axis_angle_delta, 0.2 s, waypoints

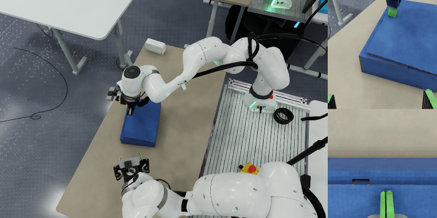R 677 36 85, 16 4 -99, 21 -98 0, 0. L 557 298 168, 47 -76 -45, -85 -53 0, 89. Camera 305 570 1169, 16 -48 -86, -95 -32 0

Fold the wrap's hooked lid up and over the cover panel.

right position: 0.1 0.0 -0.6; rotation: -0.54 -0.46 -0.70 0.1
left rotation: 0.50 -0.21 0.84 0.1; gripper: 8.9
